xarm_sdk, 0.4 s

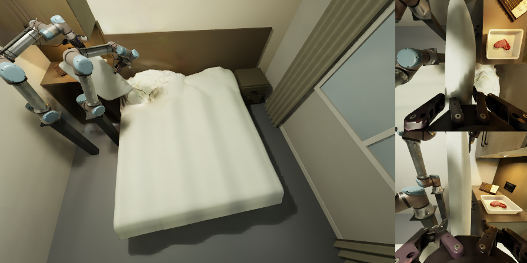R 306 -486 608, 6 83 -56, 100 -7 0, 87. L 313 -312 779, -1 -18 -98, 100 -8 0, 44. Camera -1200 -976 1695, 49 -15 -86, -22 -97 4
right.set_servo_cartesian([306.1, -485.8, 608.0, -179.7, -56.2, 85.7])
right.set_gripper_position(844)
left.set_servo_cartesian([313.1, -311.7, 779.2, 179.9, 10.4, 85.2])
left.set_gripper_position(431)

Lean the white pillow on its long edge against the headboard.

right.set_servo_cartesian([309.0, -443.5, 580.2, -179.7, -56.3, 85.8])
right.set_gripper_position(849)
left.set_servo_cartesian([313.0, -311.7, 779.1, 179.9, 10.4, 85.2])
left.set_gripper_position(57)
